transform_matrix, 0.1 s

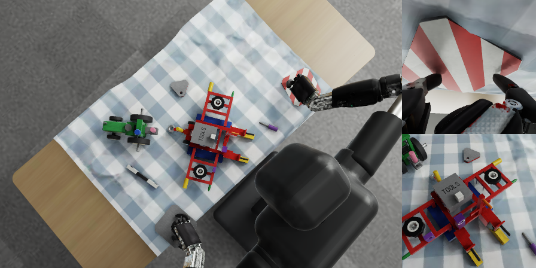R 244 -371 16, 21 -53 -82, 94 33 3, 64, tips 14 4 146, -2 92 141, -2 40 81, -17 39 79, -33 39 78. L 192 335 14, 37 27 -89, 61 -79 2, 65, tips 8 5 147, 22 94 138, 14 40 79, 28 40 75, 44 41 72. Camera 292 112 1104, 7 -7 -99, -70 -72 0
right matrix: -0.253 0.944 0.214 0.244 0.780 0.330 -0.532 -0.371 -0.572 0.033 -0.819 0.016; gripper: 0.064; thumb: 0.014 0.004 0.146; index: -0.002 0.092 0.141; middle: -0.002 0.040 0.081; ring: -0.017 0.039 0.079; little: -0.033 0.039 0.078
left matrix: 0.695 0.614 0.374 0.192 0.550 -0.789 0.274 0.335 0.463 0.016 -0.886 0.014; gripper: 0.065; thumb: 0.008 0.005 0.147; index: 0.022 0.094 0.138; middle: 0.014 0.040 0.079; ring: 0.028 0.040 0.075; little: 0.044 0.041 0.072

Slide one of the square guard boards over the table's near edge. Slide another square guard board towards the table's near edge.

right matrix: -0.258 0.944 0.204 0.238 0.779 0.328 -0.534 -0.371 -0.571 0.021 -0.820 0.014; gripper: 0.062; thumb: 0.015 0.004 0.146
left matrix: 0.696 0.616 0.368 0.190 0.552 -0.787 0.275 0.335 0.459 0.012 -0.888 0.013; gripper: 0.063
